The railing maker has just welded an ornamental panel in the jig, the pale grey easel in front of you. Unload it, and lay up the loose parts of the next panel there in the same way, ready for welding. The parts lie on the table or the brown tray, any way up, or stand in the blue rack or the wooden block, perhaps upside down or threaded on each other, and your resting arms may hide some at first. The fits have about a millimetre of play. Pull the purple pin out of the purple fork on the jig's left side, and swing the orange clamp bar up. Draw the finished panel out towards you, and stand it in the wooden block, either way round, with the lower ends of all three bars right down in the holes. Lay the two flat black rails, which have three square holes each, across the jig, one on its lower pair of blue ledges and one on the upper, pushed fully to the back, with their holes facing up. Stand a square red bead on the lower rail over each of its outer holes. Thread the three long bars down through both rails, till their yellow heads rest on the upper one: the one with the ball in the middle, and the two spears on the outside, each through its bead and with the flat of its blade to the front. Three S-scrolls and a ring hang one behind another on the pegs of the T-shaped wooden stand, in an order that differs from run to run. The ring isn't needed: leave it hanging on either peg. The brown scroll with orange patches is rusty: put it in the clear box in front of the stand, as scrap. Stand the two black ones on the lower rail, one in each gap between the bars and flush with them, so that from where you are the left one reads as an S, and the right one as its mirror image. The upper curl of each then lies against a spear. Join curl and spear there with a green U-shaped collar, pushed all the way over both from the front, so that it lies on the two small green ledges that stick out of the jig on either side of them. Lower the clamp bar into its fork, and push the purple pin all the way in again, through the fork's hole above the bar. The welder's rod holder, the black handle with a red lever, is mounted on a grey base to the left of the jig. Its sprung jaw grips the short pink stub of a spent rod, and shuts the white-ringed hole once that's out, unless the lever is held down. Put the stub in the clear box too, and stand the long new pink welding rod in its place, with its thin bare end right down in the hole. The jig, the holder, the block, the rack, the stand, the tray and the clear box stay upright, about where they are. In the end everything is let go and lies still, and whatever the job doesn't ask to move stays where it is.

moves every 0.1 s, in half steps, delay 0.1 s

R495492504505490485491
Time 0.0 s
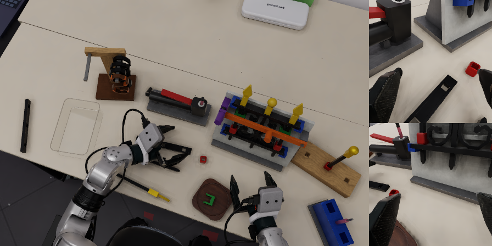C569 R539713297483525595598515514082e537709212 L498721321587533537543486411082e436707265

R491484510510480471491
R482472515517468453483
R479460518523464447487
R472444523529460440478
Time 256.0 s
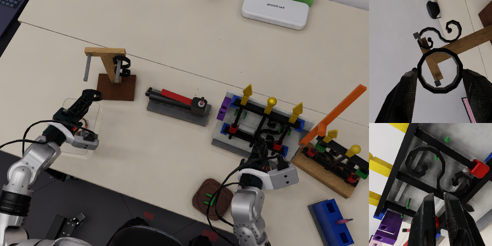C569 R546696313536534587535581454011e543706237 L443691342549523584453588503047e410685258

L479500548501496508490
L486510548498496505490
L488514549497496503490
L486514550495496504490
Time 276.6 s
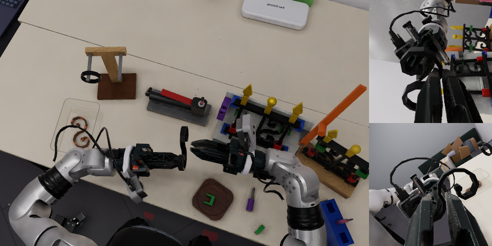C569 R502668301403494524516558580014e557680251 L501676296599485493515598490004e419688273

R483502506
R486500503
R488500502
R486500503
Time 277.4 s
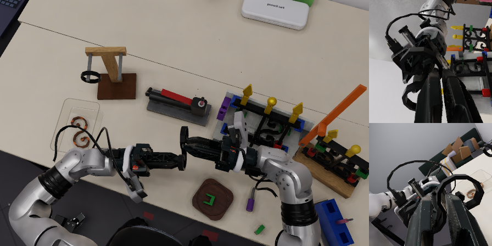C569 R499668302403494524516559579014e555680253 L501676296599485493515598490004e419688273

R497502499500500500485
hold
hold
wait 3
L502500499500500500514
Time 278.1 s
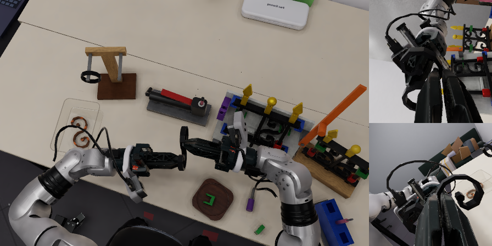C569 R499668302403494524517558579004e555680253 L501676296599485493515598490004e419688273

L502500499500500500512
L499500498500500500508
hold
hold
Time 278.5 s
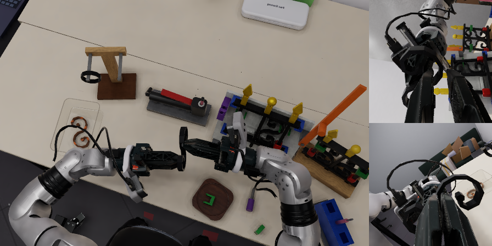C569 R498668302403495524516558580004e555680253 L501676296599485493515598491015e418688272

hold
L483504500
L465506502
L453508505
L450506504
R513518512505512485497 L468502501
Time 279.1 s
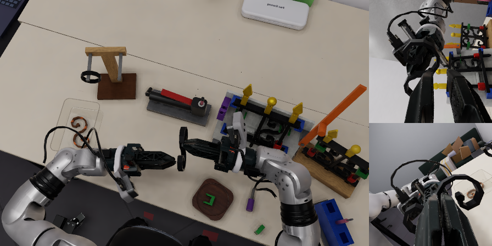C569 R498668302403495524516558580004e556680252 L494677297599485493514598490015e416686271

R526536524513524472497 L487500500
R536550534524534455497
R538550533530538448497
R540542528540540440497
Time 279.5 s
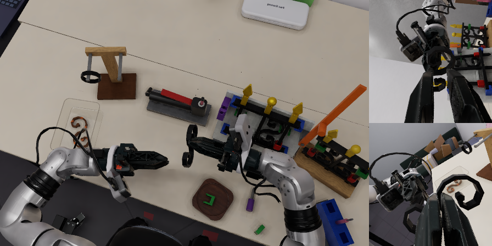C569 R504676307409511540541545580004e558680249 L492677297599484493515598490015e415686270

R542534521547540438497
R548524521553540436497
R553520523555540437497
R562518528553544436497
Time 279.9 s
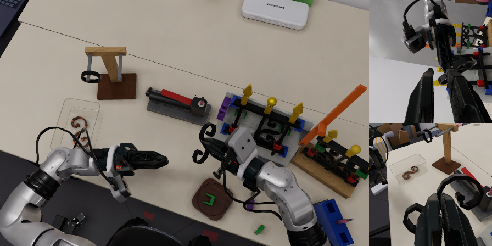C569 R512683309429528564568504574004e561681242 L492677297599485493515598490015e415686270

R568520533551546436497
R566522533547550436497
R562522530545554437497
R555518522545556437497
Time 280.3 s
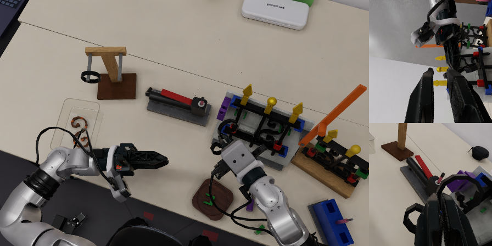C569 R522688315462529588579460547004e562683238 L492677297599485493515598491015e415686270

R549518516543556437497
R541514508541552438497
R537510503539550439497
R533504503536544446497
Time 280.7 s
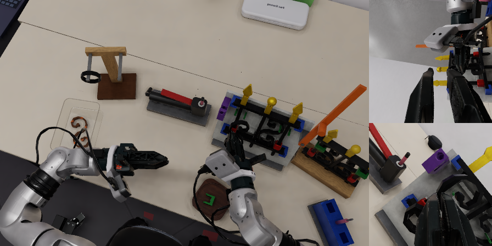C569 R528694317499516599568427512004e558688241 L492677297599485493515598491015e415686270

R529498502533538451497
R526498514522524468497
R526496524515512482497
R518490519510506492497
